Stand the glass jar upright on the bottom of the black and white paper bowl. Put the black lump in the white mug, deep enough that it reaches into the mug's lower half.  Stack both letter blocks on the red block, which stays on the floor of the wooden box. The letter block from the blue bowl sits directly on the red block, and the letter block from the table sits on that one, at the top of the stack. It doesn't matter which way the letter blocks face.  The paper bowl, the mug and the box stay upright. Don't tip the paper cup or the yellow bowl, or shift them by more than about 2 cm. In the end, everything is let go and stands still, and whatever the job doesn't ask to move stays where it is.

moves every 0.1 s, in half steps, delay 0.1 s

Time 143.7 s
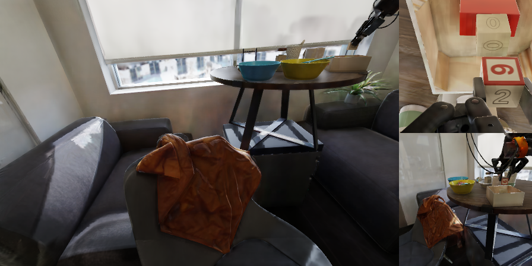C528 R669508452458588519458500409030e653449327

R500508502
R502516502
R502526502
R500534502
R500534502
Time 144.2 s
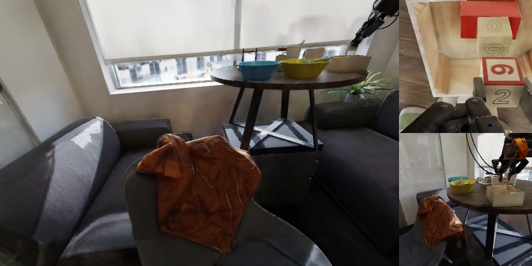C528 R669510452458589520457500409030e653449327

R498530502
R498524504
R500518504
R500514504
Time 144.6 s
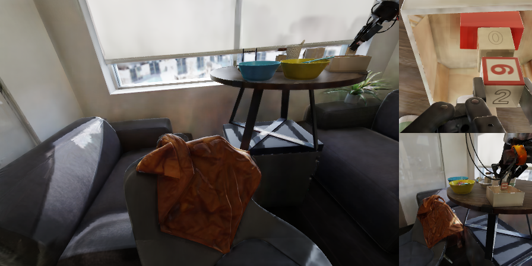C528 R669513452458589519458500409030e653449327

R500510504
R500508504
R500506504
R500506504
R500506504
R500506504
R500504504
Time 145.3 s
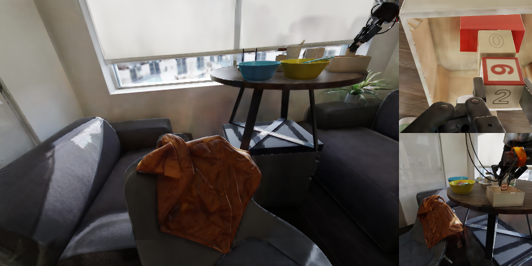C528 R669514452458588519457500410030e653449327

hold
hold
hold
R500502502500500500520
R500502502500500500520
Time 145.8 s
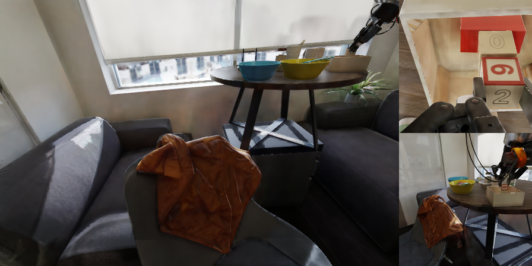C528 R669514452458588520457500410030e653449327

R500502502500500500520
R500500502500500500513
hold
R500494500
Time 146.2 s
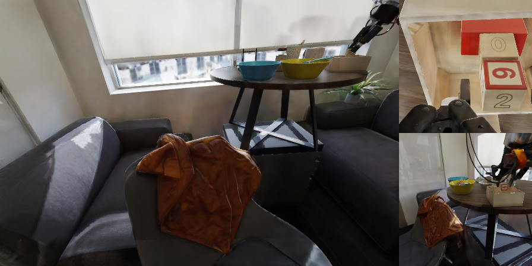C528 R669515452458588519457499410050e653450327

R500494500
R500494500
hold
hold
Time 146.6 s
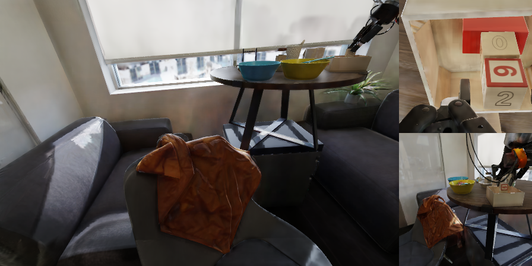C528 R669515453458588520457500410050e653450327

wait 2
R504488494
R510478492
R523444485
R533416477
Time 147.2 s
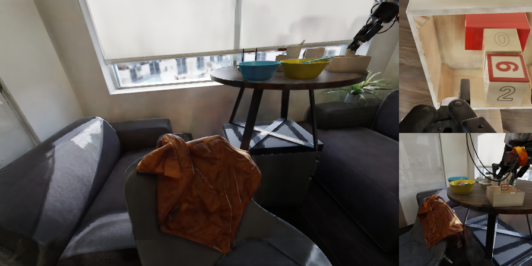C528 R670512453458588520458501409050e654450327

R535400476
R533396477
R523420483
R515444489
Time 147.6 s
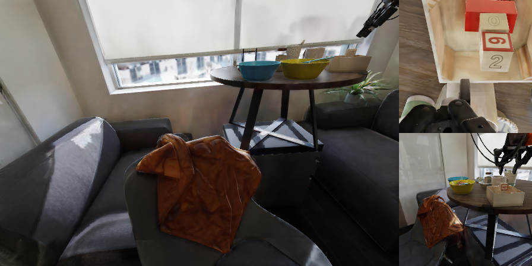C528 R674497450458588521459502409050e655450327

R508474492
R506494496496504502500
R506504498494504502500
R506506496494504502500
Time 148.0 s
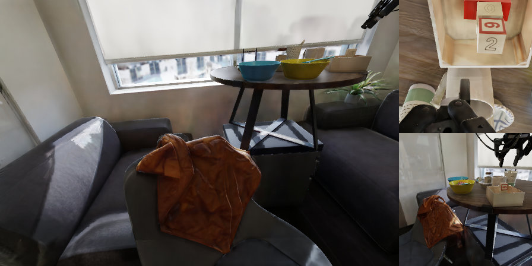C528 R674493450458588521459502409050e656450327

R506506496496504502500
R506504496
R506502496
R504500496
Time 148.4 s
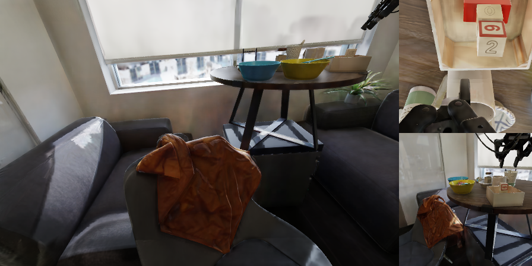C528 R675494449457588521458501409050e656450327

hold
hold
hold
hold
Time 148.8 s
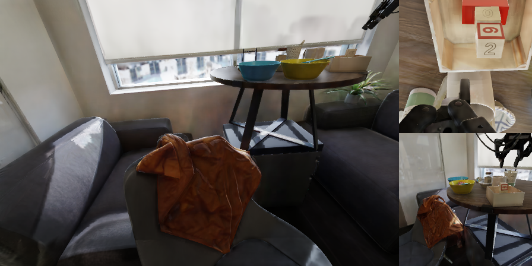C528 R675494449457588520457500410050e656450327

hold
hold
hold
hold
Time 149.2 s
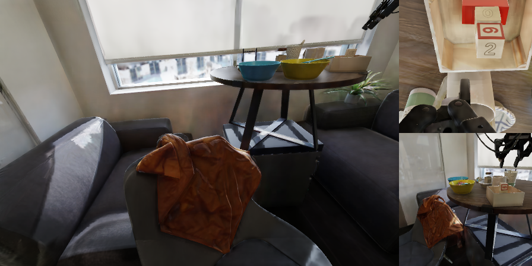C528 R675494449457588520457500410050e656450327

hold
hold
hold
hold
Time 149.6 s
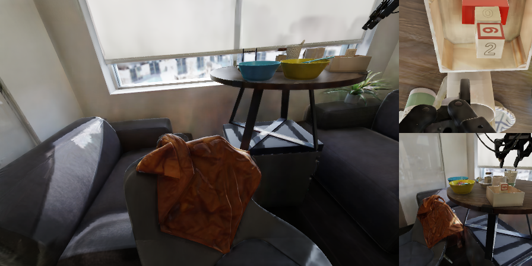C528 R675494449457588520457500410050e656450327

hold
hold
hold
hold
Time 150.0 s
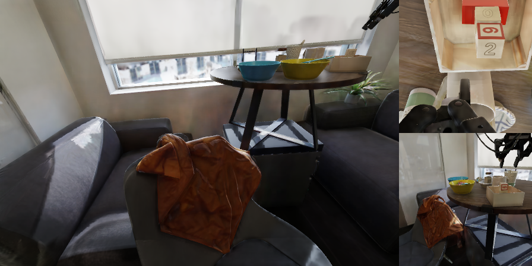C528 R675494449457588520457500410050e656450327

done
